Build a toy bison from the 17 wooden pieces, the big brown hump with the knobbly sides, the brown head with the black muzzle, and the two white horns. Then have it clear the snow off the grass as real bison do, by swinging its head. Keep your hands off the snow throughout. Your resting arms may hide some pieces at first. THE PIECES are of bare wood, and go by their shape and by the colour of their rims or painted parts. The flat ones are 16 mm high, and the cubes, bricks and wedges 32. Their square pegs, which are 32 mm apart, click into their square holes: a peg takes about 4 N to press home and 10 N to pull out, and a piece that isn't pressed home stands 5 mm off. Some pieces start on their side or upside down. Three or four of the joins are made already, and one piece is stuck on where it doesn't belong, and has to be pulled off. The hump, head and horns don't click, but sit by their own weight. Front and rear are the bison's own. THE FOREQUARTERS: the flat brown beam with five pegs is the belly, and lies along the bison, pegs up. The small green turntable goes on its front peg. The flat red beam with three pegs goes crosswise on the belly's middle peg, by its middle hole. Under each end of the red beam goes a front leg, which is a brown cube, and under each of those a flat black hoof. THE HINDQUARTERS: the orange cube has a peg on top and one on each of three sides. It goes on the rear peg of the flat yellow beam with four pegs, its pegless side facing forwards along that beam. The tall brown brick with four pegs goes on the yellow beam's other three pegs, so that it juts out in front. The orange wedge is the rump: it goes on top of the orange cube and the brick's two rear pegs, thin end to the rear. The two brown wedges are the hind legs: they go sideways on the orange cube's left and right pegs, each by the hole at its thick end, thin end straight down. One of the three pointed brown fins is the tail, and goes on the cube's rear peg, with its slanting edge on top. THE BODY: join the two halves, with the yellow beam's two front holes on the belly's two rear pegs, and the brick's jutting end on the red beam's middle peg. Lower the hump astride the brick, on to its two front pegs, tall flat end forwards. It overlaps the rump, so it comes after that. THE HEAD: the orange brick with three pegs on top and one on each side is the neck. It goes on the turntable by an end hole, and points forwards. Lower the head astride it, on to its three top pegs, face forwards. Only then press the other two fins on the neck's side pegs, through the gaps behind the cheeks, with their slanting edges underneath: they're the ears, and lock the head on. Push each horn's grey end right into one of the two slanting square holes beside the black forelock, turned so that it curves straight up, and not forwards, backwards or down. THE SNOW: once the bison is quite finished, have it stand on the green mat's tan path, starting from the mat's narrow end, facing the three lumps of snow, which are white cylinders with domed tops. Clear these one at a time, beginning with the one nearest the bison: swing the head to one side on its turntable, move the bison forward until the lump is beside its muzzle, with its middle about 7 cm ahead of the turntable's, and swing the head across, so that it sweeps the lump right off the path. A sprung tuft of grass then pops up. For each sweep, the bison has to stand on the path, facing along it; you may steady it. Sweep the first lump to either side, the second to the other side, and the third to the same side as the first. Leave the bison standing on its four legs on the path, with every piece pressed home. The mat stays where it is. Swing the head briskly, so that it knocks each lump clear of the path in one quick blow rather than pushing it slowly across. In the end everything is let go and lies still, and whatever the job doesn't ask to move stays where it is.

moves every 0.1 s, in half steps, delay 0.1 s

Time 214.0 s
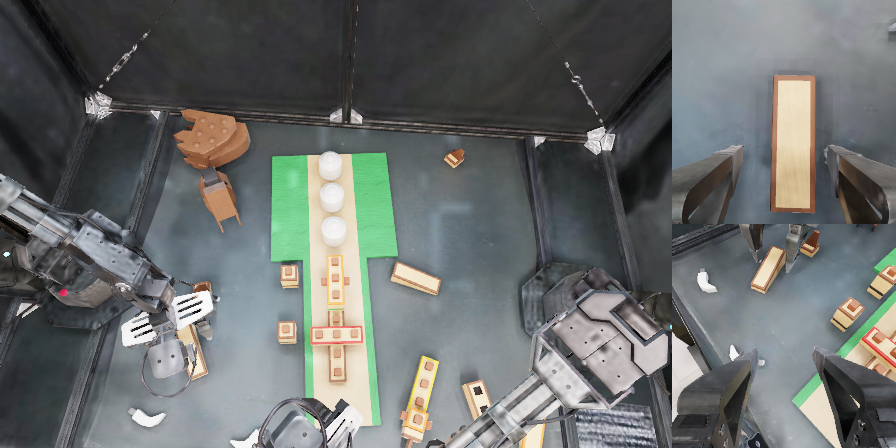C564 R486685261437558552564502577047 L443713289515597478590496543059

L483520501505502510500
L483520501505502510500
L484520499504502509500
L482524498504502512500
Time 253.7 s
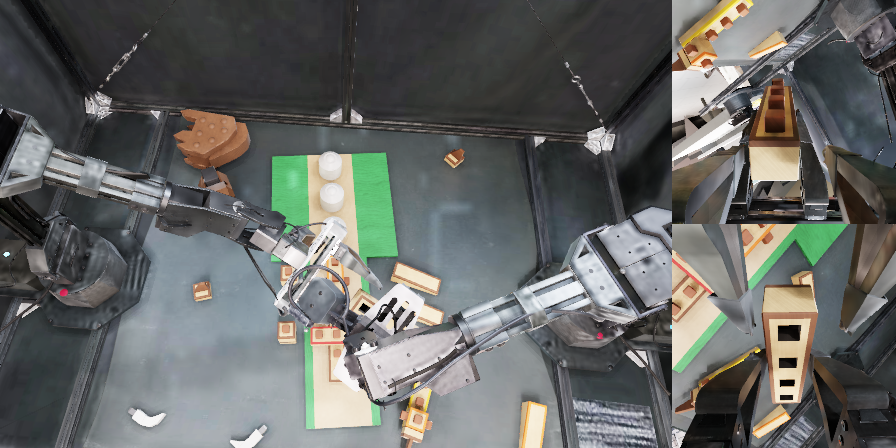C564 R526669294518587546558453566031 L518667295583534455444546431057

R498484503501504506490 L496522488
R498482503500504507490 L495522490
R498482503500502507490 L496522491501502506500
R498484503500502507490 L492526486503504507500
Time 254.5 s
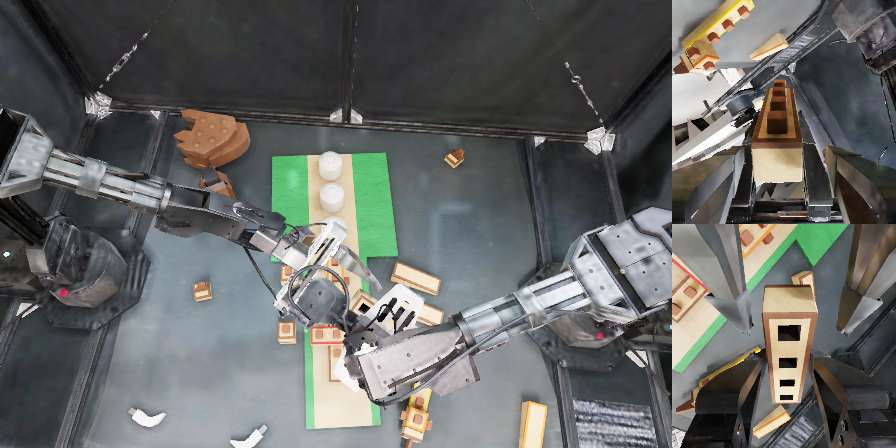C564 R526669294517587546558453567031 L518667295582535455443547432057

R498482503500502507490 L493526489501504506500
R498484503500502507490 L493526489501504506500
R498482503500504507490 L493526489500502507500
R498482503501502506490 L495526490499502506500
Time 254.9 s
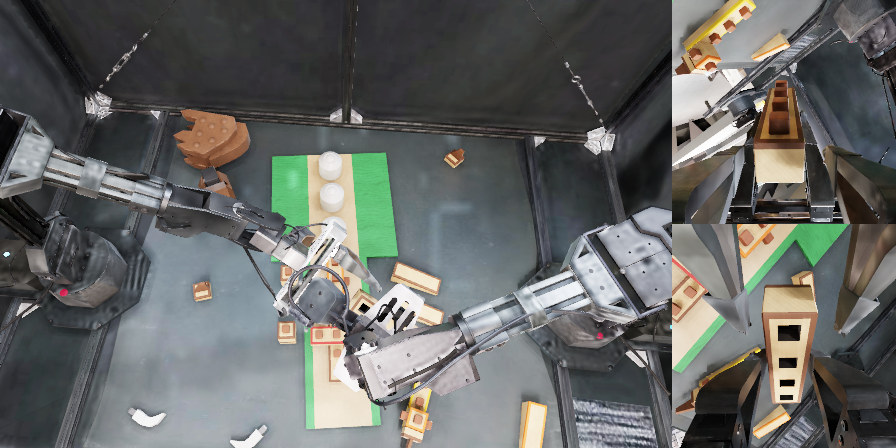C564 R526669294517587546558453567031 L517668295582535454442546433057

R500482504501502506490 L495526490
R498482503500502507490 L494526491
R498484503500502507490 L495526490501504506500
R498484503501504506490 L494526491502504504500
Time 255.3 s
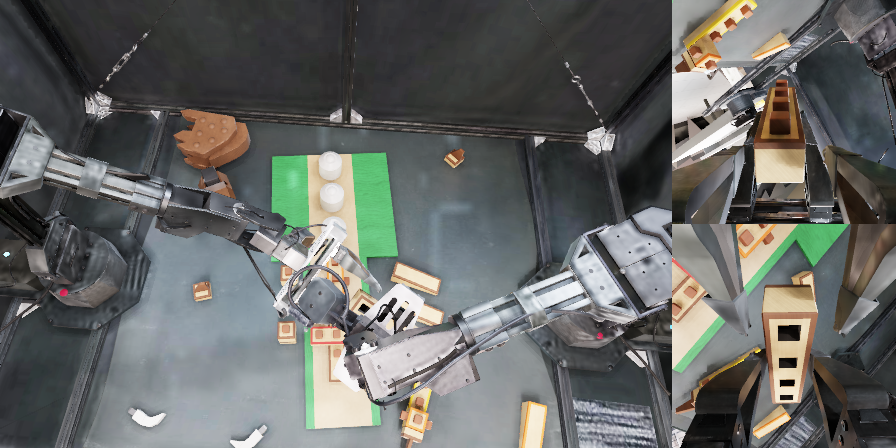C564 R526669294517587546558453567031 L517668295582535454443545432057

R498482503501504506490 L494526491502504504500
R498482503500502507490 L494526491501502506500
R498482503500502507490 L494526494501502506500
R496482502500502507490 L494528494501502506500
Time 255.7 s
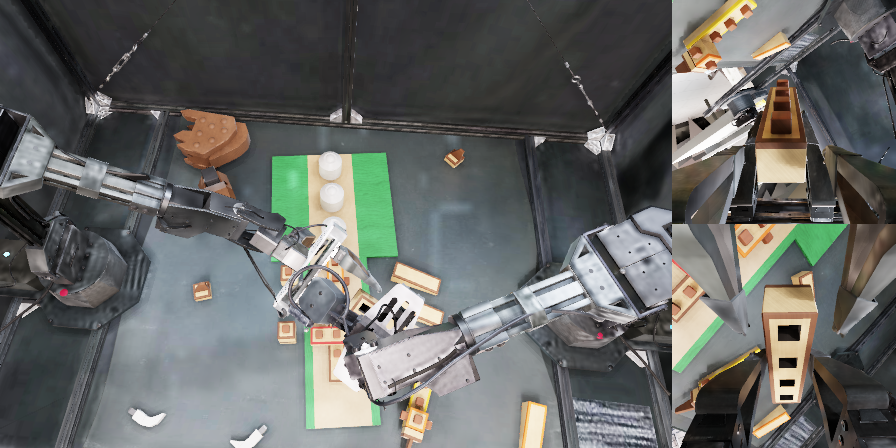C564 R526669294518587546558453566031 L517668295582535454442546432057

R498482503500502507490 L494524491501502506500
R498484503500502507490 L494526491501502506500
R498484503501504506490 L494526491501502506500
R498482503501504506490 L492524490501504506500
R498482503500504507490 L492526490501504506500
R498482503500502507490 L493524489501504506500
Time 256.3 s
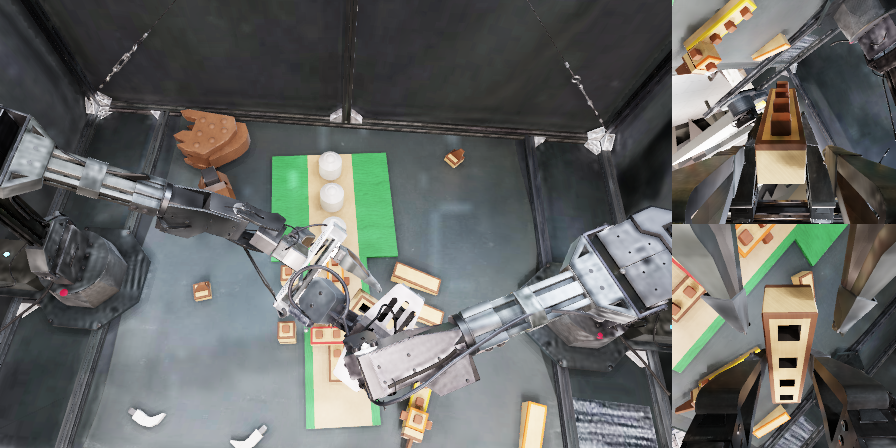C564 R526669294518587546558453566031 L517668295582535454442546432057

R498484503500502507490 L495522490
R498482503500502507490 L494524491
R498482503500504507490 L495524492
R498482503501504506490 L495524492
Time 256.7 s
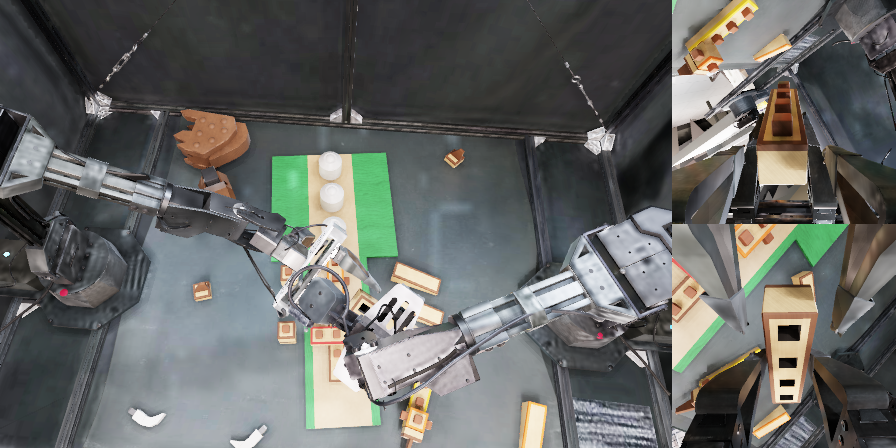C564 R526669294517587546558453567031 L517668295581535454442546433057

R498482503500502507490 L495522492
R498482503500502507490 L495524492
R498482503500502507490 L496520491
R498482503500504507490 L495522492
R498482503500504507490 L495522492
R498482503500502507490 L495524490
R498484503500502507490 L496520491
R498482503500504507490 L496520491
R498482503501502506490 L495524490
R498482503501502506490 L495524492
R498482503500504507490 L495522492
R498482503500502507490 L495524492
R498482503500502507490 L495522492
R498482503500504507490 L494522491500502504460
R498482503501502506490 L495522492500502504460
R498482503500502507490 L495520492500502504460
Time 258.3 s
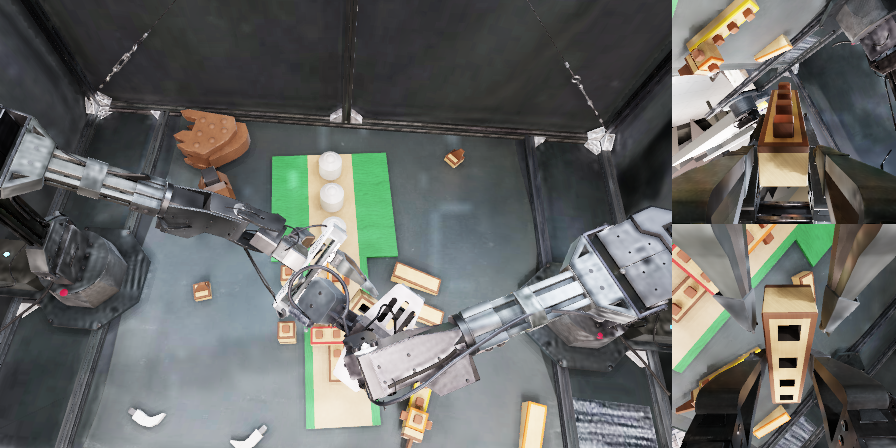C564 R526669294517587546558453567031 L517669295581535454442546433037

R498484503500502507490 L495518492501502503470
R498482503500504507490 L495518492501502503470
R498482503501504506490 L495518492501502503470
R498482503501504506490 L495518492
